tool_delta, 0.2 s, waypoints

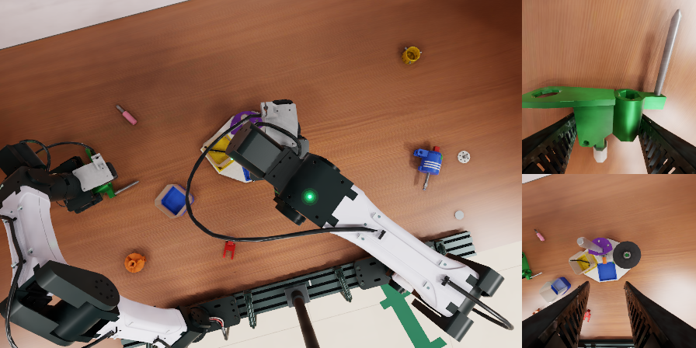R 20 668 82, -15 91 39, 99 11 10, 47. L -414 871 16, 8 99 9, 47 4 -88, 71. Camera 888, 0 100 4, 100 0 0

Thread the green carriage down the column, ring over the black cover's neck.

R522442478504528487501 L511485451506501497489
